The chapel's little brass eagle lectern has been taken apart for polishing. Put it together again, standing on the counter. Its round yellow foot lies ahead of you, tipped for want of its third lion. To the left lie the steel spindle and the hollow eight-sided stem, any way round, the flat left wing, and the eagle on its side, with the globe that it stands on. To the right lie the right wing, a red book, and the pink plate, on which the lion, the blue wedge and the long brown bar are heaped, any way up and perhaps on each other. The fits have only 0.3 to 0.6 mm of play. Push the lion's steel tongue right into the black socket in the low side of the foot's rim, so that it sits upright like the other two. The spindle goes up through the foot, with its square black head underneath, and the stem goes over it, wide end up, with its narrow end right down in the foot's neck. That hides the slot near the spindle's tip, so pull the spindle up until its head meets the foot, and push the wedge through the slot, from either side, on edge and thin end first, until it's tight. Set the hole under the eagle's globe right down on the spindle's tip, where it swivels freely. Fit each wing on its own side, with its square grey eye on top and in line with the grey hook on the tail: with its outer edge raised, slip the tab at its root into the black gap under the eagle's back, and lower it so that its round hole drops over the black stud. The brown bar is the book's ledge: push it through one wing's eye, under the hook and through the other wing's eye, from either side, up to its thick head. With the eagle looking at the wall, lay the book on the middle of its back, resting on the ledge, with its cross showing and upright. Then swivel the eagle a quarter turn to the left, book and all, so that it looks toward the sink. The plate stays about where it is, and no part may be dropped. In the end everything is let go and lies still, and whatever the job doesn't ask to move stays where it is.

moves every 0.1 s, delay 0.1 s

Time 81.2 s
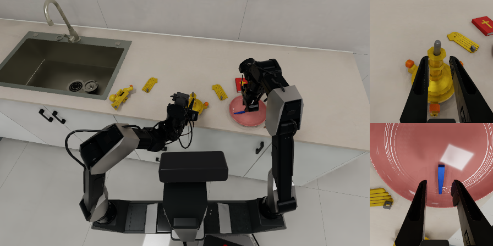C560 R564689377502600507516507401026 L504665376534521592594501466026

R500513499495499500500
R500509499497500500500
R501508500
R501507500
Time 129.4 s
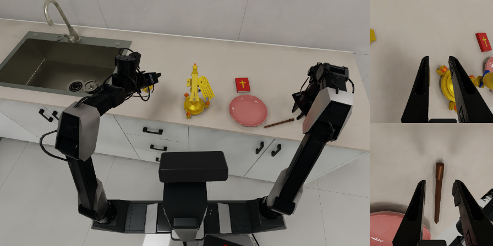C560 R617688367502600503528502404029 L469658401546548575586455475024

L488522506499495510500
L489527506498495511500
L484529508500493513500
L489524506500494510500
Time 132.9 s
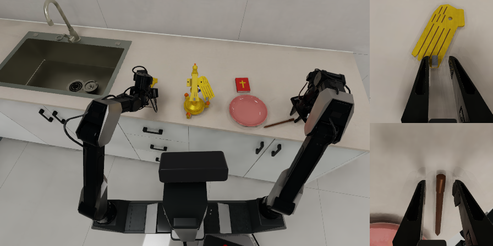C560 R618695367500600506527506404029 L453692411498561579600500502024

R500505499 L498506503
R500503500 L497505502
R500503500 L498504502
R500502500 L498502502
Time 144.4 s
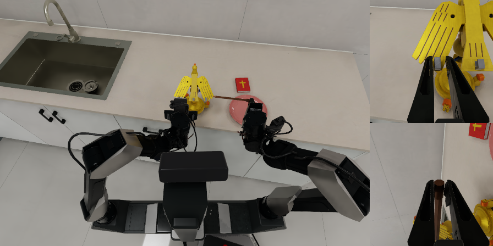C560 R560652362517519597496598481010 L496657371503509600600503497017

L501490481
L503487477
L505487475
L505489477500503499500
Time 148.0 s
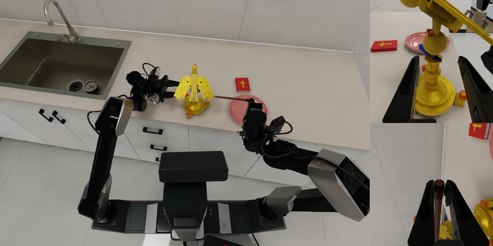C560 R560652362517519597496598481010 L498665387598491484484499401047

L507498501
L507499501
L504500500
L503502500
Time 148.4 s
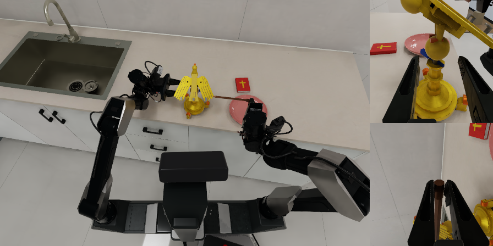C560 R560652362517519597496598481010 L500664387598491483482500402047

L502502500
L501502499
L501502499
L501502499
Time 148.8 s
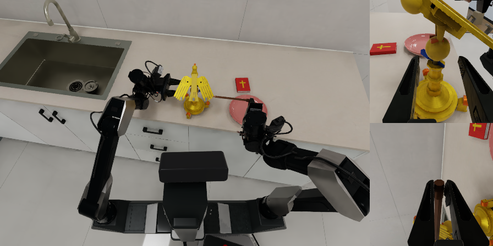C560 R560652362517519597496598481010 L500664387598491482482500402047

L501501499
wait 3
L505501499
L510502498
L517502496
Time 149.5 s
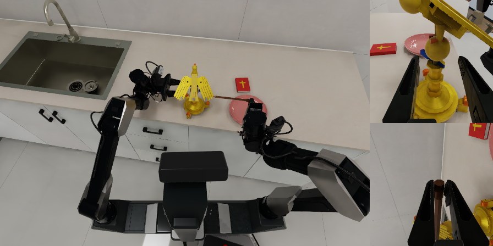C560 R560652362517519597496598481010 L501664387598491482482500402047

L522502495500501500500
L521500495
L518499496
L511498498
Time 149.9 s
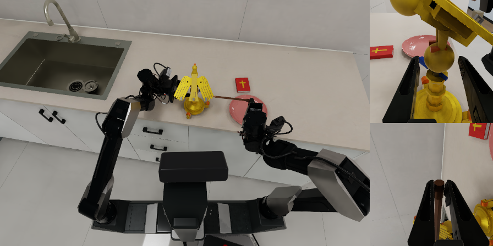C560 R560652362517519597496598481010 L509665385598491481481500402047

L507498499
L503499500
hold
L500499500500500500460
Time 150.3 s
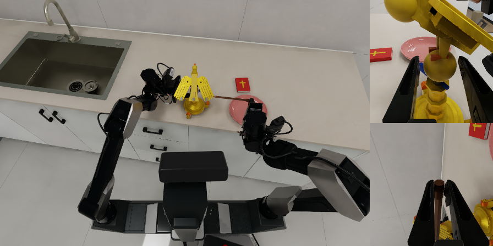C560 R560652362517519597496598481010 L511665385598491481481500402047

L500499500500500500460
L500499501500500500465
L500499501500500500465
L500499500500500500465
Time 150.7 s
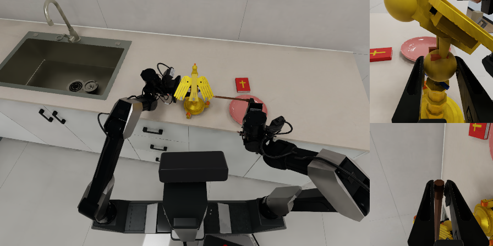C560 R560652362517519597496598481010 L511665385598492481481500402036

hold
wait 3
L500500500500503500490
L500500500500507500490
R502506498502501500491 L499500500501508500490
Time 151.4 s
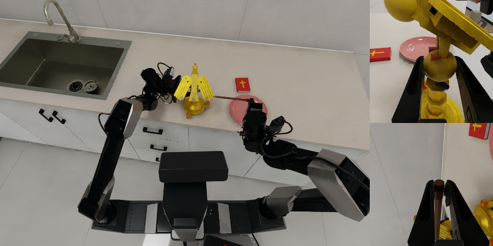C560 R560652362517519597496598481010 L511665385597492477477499403036

R504510497503501499491 L499500501501507499490
R505514496 L499500501501505499490
R502512498501500498491 L500500501503502499490
R499509499
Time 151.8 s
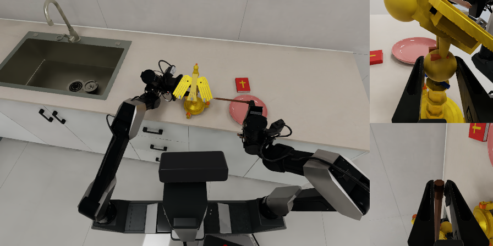C560 R561655361517515597497599485010 L511665385595491470470500405036

R498509499
R496506500
R494502501
R492501502
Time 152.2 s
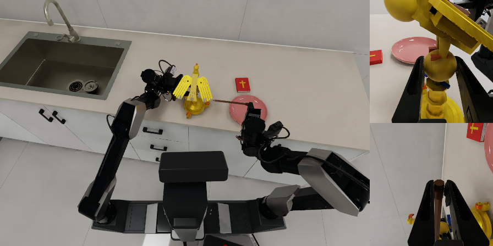C560 R560657361518515597498599485010 L511665385595492470470500405036

R495500502
R498500501
hold
hold
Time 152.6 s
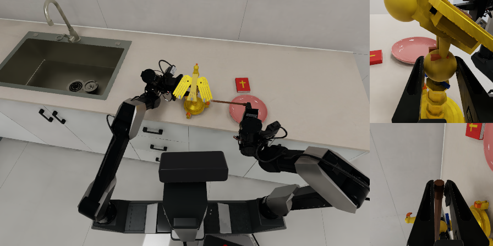C560 R558658362518515597499599485010 L511665385595492470469500405036

hold
R498499500
R497499500
R495500501501501500491
R493500501
R493501501
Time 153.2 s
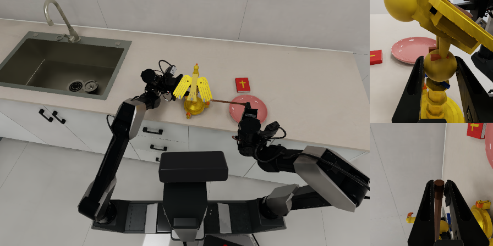C560 R557657362519514597498599486010 L511665385595492470469500405036

R493500500500501500491
R493500500
R494500501
R496501501
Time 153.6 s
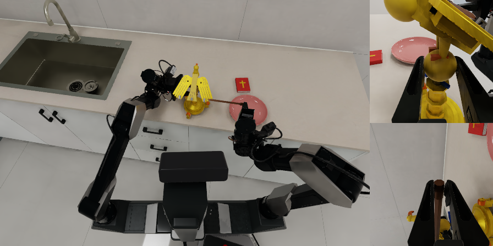C560 R555657362519514597497599486010 L511665385595492470469500405036

R497500500
R495500501
R493500502
R492501502
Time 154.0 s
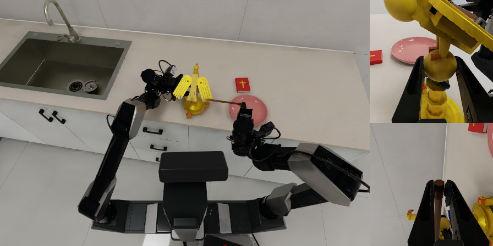C560 R553657362520514597497599486010 L511665385595492470469500405036

R492501502
R490501502
R488501502
R486501503
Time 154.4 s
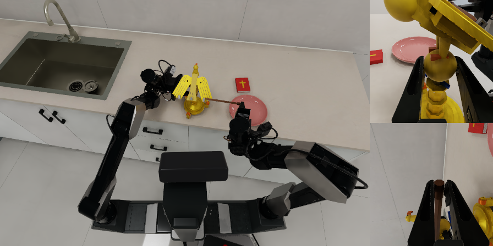C560 R552657362523514596498599487010 L510665385595492470470500405036

R485502503 L501500498
R500500500500500500491 L502500497
R500500500 L503500497
L503500496
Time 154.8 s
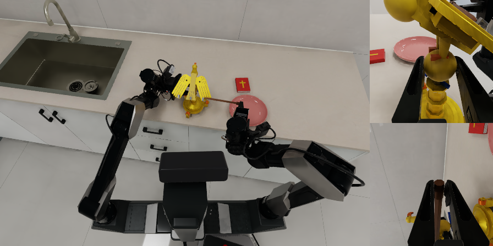C560 R552657362524513596498599487010 L510665386595491471471500404036

R498500501 L502500497
R498500501 L502500497
R499500500 L502500498
R500500500 L502500498
R504500499 L502500498
R507500498 L502500498
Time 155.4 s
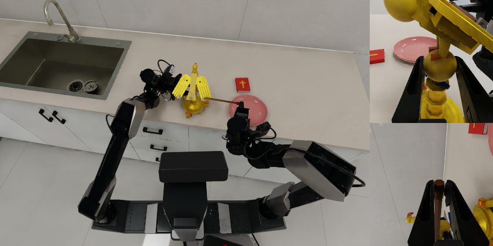C560 R552657363524514596497599486010 L510665386595491471471500404036

R509499497 L501500498
R511499496
R509499497
R508499498
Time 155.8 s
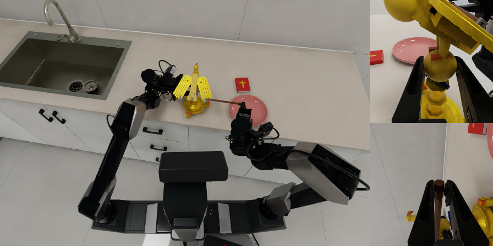C560 R554657362522514597497599486010 L511665385595491470470500405036

R507499499
R504500499
R501500500
R498500500
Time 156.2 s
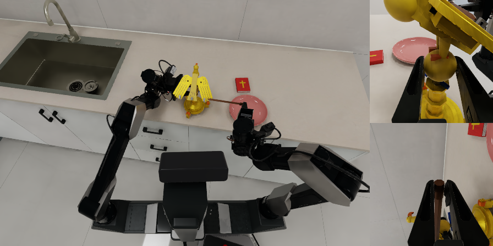C560 R555657362522514597497599486010 L511665385595491470470500405036

R497500501
hold
hold
R502500499
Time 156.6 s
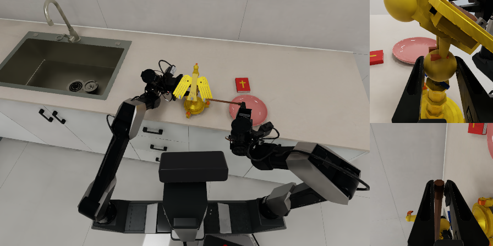C560 R554657362522514597498599486010 L511665385595491470470500405036

R503499499
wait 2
R503500500
R505501500
R508501499500498499491
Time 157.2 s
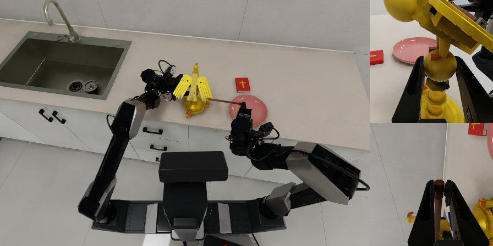C560 R554657362523514596498599487010 L511665385595491470470500405036

R511501498500497499491
R510500498
R507500499
R505500499500498499491
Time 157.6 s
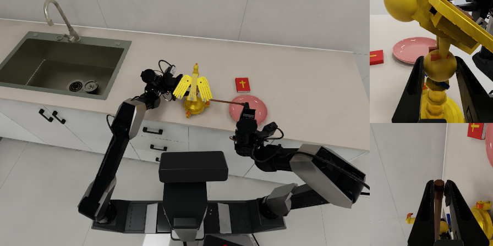C560 R557657362521514597498599487010 L511665385595491470470500405036

R503500500
R501499500
R496500501
R494501501
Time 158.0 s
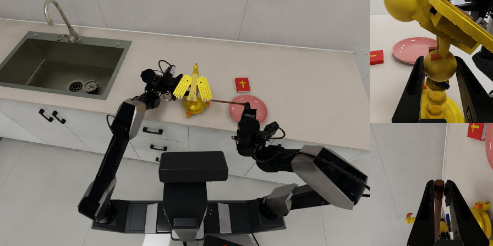C560 R557657362519514597499599486010 L511665385595491470470500405036

R495500501
R495500501
R496500501
R497500500
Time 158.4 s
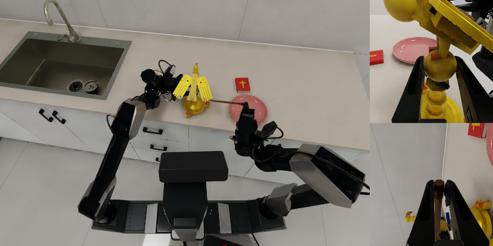C560 R556658362519513597500599486010 L511665385595491470470500405036

hold
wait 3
R499500500
R498500501
R497500501501500501491
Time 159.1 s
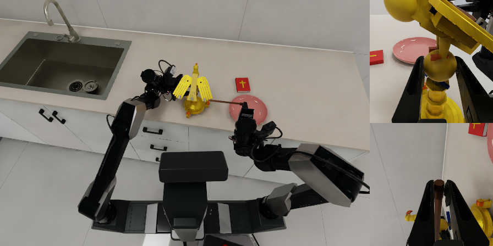C560 R555657362519513597499599487010 L511665385595491470470500405036

R496501501
R494502502
R493502502
R492501502
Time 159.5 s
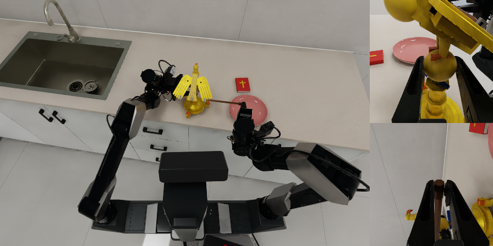C560 R553658362519513597499599487010 L511665385595491470470500405036

R492500502
R492501502
R492501502
R492501502
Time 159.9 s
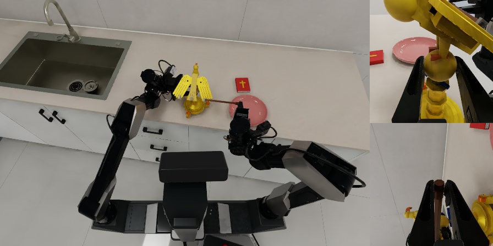C560 R551658363519513597499599487010 L511665385595491470470500404036

R491500503
R491500503
R491500502
R492501502
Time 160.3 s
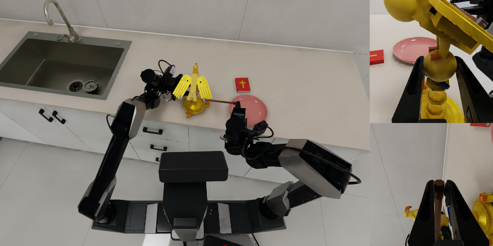C560 R549658363521513597499599487010 L511665385595491471471500404036

R490501503
R488501503
R485501503 L502500498
R483501503500497501491 L502499498
